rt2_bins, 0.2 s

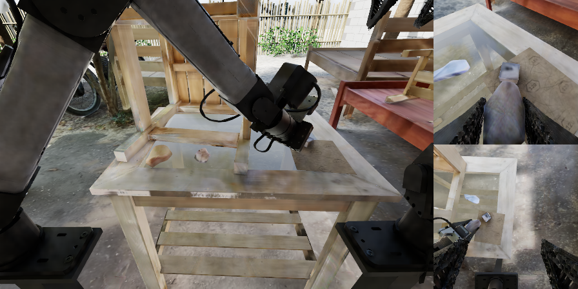R 273 -355 309, 45 1 -89, -1 -100 -1, 94. L 279 -209 46, 57 -58 -59, -73 -68 -4, 48. Camera -172 2 304, 85 0 -52, -1 -100 -1

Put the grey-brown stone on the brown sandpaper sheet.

0 128 128 128 128 128 128 0 127 130 121 131 129 130 136
